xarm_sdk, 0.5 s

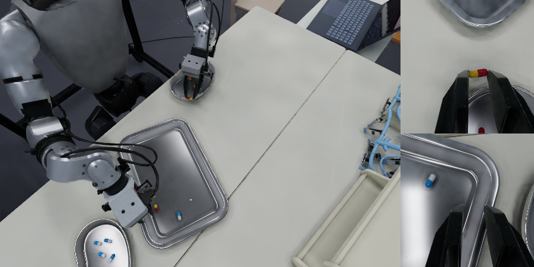R 378 -211 53, 61 -9 -78, -16 -99 -1, 19. L 238 102 50, 24 -64 -73, -92 -38 4, 18. Camera 503 -177 563, -28 35 -89, 77 64 1
right.set_servo_cartesian([377.8, -210.6, 52.7, -179.3, -38.3, -9.9])
right.set_gripper_position(202)
left.set_servo_cartesian([237.9, 102.1, 50.3, 176.9, -43.2, -65.4])
left.set_gripper_position(182)

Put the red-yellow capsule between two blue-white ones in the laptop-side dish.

right.set_servo_cartesian([397.4, -175.6, 51.8, -179.7, -41.7, -21.4])
right.set_gripper_position(208)
left.set_servo_cartesian([209.7, 166.0, 54.1, 179.9, -44.3, -81.6])
left.set_gripper_position(139)
